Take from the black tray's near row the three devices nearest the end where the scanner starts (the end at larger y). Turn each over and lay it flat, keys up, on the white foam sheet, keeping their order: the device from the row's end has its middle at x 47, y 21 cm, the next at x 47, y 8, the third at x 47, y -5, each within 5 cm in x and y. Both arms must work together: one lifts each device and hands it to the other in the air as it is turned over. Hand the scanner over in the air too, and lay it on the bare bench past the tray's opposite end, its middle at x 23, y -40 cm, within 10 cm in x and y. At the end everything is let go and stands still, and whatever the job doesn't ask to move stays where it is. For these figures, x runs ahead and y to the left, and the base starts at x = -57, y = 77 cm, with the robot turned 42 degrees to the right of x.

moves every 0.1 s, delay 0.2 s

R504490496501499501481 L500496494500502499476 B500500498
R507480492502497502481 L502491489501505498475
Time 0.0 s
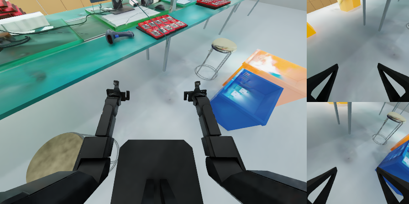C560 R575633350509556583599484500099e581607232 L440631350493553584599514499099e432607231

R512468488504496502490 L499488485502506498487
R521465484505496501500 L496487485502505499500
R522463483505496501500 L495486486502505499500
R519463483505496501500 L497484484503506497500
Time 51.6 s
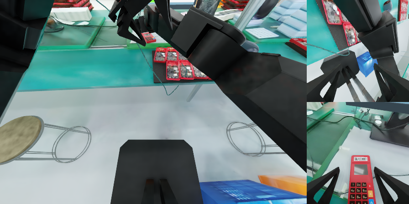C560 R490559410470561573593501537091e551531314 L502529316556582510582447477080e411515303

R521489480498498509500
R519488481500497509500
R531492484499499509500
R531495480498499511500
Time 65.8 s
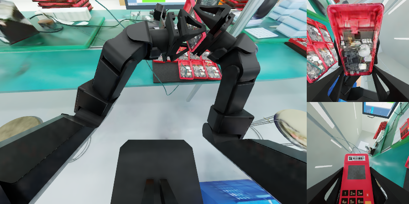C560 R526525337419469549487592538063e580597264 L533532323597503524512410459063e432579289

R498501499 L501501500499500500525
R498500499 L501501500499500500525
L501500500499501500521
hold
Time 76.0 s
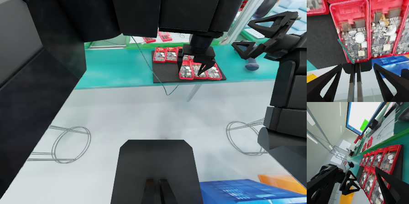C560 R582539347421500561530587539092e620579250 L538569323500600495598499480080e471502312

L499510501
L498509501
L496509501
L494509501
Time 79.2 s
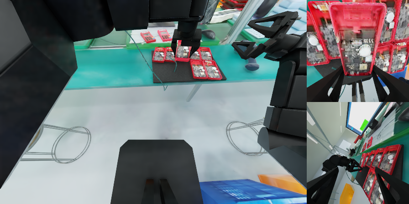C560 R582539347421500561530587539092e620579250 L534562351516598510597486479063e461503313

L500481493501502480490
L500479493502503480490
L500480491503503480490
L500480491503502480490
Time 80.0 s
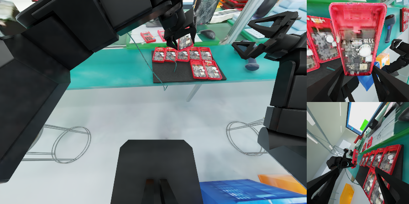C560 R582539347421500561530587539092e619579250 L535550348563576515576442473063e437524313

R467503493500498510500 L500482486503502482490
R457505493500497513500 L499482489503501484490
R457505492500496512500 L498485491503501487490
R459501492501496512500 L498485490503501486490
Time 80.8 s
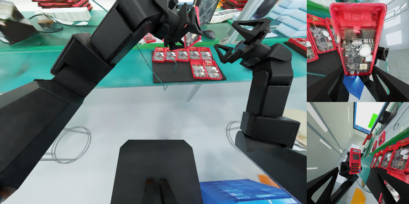C560 R561539343421480558506591540092e604592250 L537542341589542518546418467063e431550306

R471495496500497511500 L499485491502501488490
R482496498500499507500 L498490493501501492490
R486495497500499506500 L498489494502501492490
R488493498500498506500 L499487494503500492490
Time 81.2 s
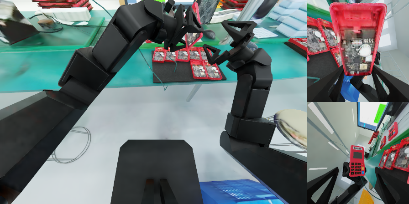C560 R552537341422470556494591540092e595597252 L538539338594530518535413465063e430557303

R487492498500498506500 L499489494502500493490
R489492500500499505500e479506507 L500490493502501494490
R489491499501498505500e478507508 L500489494502501494490e505512495
R491489500501499506500 L500489494501501494490e505512495
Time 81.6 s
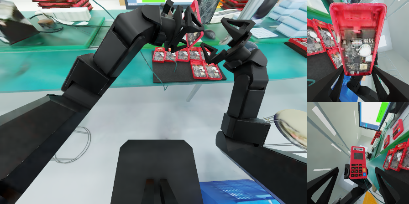C560 R549536341423467555488592538092e591598252 L538537337596522519528411463063e430561301

R494488501501500504500 L500489494501501493490
R494487500502500504500 L499489495502501494490
R494489500502499503500 L499491496501501496490
R496492500501499503500e487502506 L499493497
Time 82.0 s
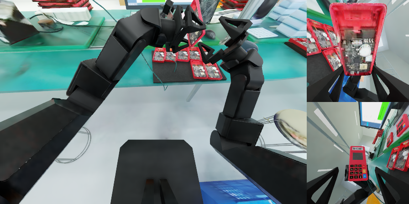C560 R547534341425464555484591538092e586600253 L538536336597516518522410462063e431565299

R497493500e489502505 L499492497
R497493500 L499493498
R496494501 L498493498
R497495501 L499494497
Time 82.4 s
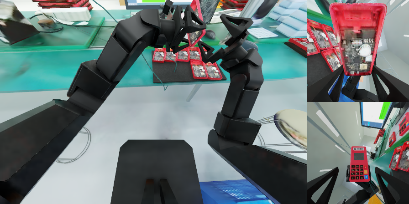C560 R547533340425462554481591538092e584600254 L538536336597515518521410462063e432565299

R497496501 L500496498
R498498501 L500498499
hold
hold
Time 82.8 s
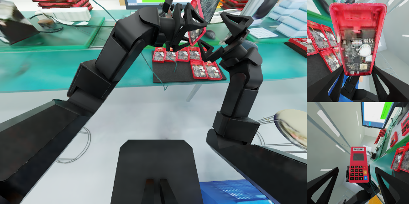C560 R546532341425461554481590539092e583600255 L538534336597514518520410461063e431565299

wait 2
R492497505
R485494510500499502500
R474490515500498504500
R469491521499498504500
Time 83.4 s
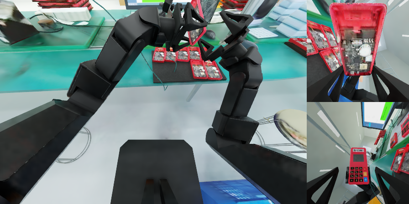C560 R544530342426460554480590540092e581600258 L538534336597514518520410461063e431565299

R478497515498497502500
R483498513
R485499514498500501500
R486500511e488498509
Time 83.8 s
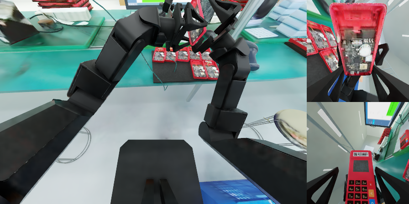C560 R535526347426457553477589540092e575598265 L538534336597514518520410461063e431565299

R492503505
R499505503
R500505503
R500505503499500499460
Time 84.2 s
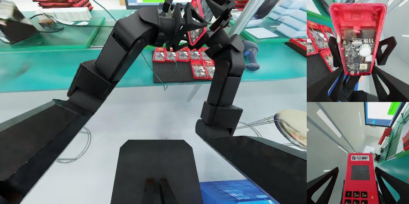C560 R532525349427456552475589539092e572598267 L538534336597514518520410461063e432565299

R500505503499500499460
R500505502499500499463
R501502501499500500477 L500502502
R500502500499500500478 L500502501
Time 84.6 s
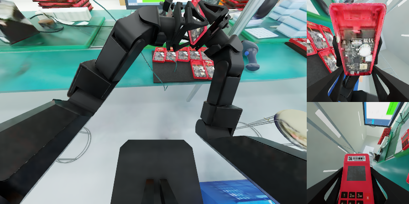C560 R532526350427457553475589538064e572598267 L538533335598513517519410461063e432565299

R500501500500500500478 L500502502
L500502501500499501526
L500502501500499501526
L500502500500500501521
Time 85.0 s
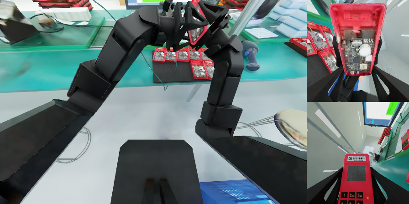C560 R532526350427457553475589538064e572598267 L538533335598513518519410461066e432565299

R501496497 L498503503499499501505
R501496497 L498503503
R501496497 L499502503
R500496497 L500502502
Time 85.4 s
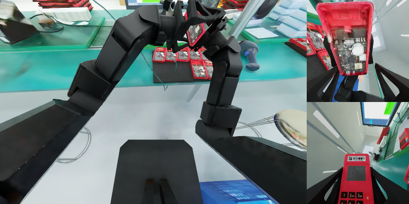C560 R531528351426458553475590536064e572598267 L538533335598513518519410460086e432565299

R503496503501501496490 L490501500
R505496508501501492490 L480499499
R510496520500504486490 L472491496
R516498531499506482490 L466481496
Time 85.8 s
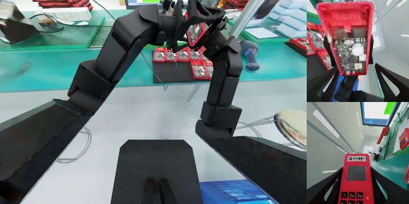C560 R531527350424461552479590537064e575596269 L537533334598514517519410462086e430565298

R509505524497503488490 L479479494503500498500e491500496
R507511525496503489490 L488471493504501498500e501496503
R506514527496504486490 L490464494
R509511527496504487490 L493462493504502498500
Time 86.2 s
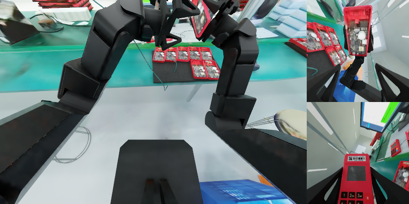C560 R534525357422473556498592540064e584589275 L526529335597516519522409464087e425563297

R510508529497504486490 L498473493505501498500
R508515533496505483490 L501491494e508504501
R510517538495506481490 L502496494e509508500
R512515537495506481490 L503495494501502498500
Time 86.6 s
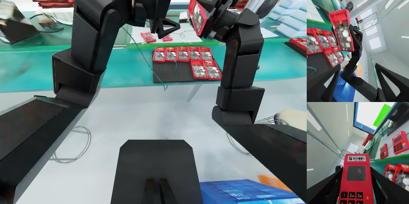C560 R536527367421491561519590538064e590581281 L524521335597516520522410462087e425560299

R512516537496506481490 L502497494
R512517537496507481490 L501497496
R513520536495507481490 L500498496
R514520534495506481490 L500499498
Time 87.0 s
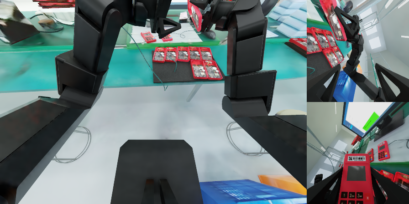C560 R538530378426512566545582535064e596570288 L525520334597515518521410462087e427561299

R515521533496507481490
R517523533496508481490e501476514
R516525532495507481490 Le505504499
R514525531495507482490 Le505504499
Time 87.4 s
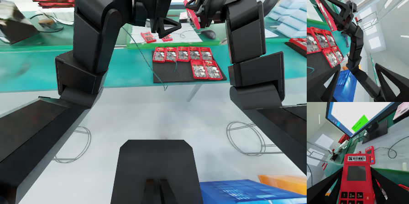C560 R541536389438532571568566530064e598559294 L525520333597514518521410462087e427562299

R512524531496507482490 L501499499
R512524530496507482490
R513525530496507482490
R508524529496506482490
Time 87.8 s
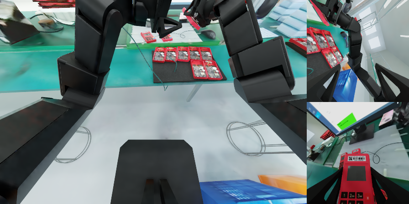C560 R546543400455548575586546522064e596550299 L525519333597514518520410461087e428563299

R507524529496506482490
R508523529496507482490
R510524529496507483490
R510526527497506484490
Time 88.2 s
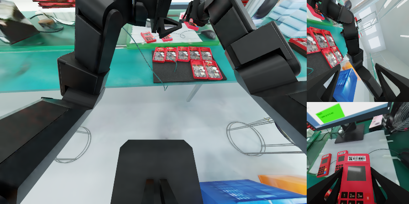C560 R548550410474559576596523515064e591541305 L525519333597514518520410461087e428563299

R511529525497506487490
R510531522496506489490
R510532519496506492490
R509531517497505495490
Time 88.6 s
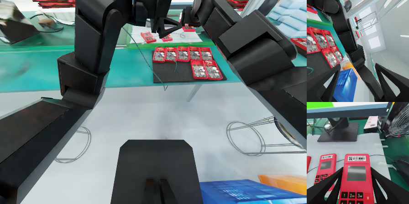C560 R549558420489563577599504511064e581534310 L525519333597514518520410461087e428563299

R510527511497504497490
R512524505496504498490
R511514503498503499490
R509507501498503499490
